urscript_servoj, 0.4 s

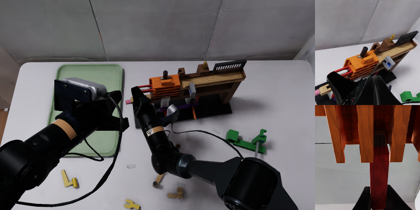R joints 54 124 -66 39 -60 67, 411 70 199, 92 38 0, -1 1 -100, 11. L joints -32 65 -61 -6 25 -15, 305 97 387, 73 -54 -42, -42 -84 35, 0. Camera 67 12 864, 41 -1 -91, -1 -100 0
servoj([0.9444, 2.1611, -1.1565, 0.6785, -1.0535, 1.1662]) # right
rq_move(226) # right
servoj([-0.5656, 1.1289, -1.0660, -0.1081, 0.4392, -0.2667]) # left
rq_move(255) # left

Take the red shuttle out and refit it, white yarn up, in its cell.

servoj([0.9297, 2.1450, -1.1223, 0.6581, -1.0619, 1.1879]) # right
rq_move(238) # right
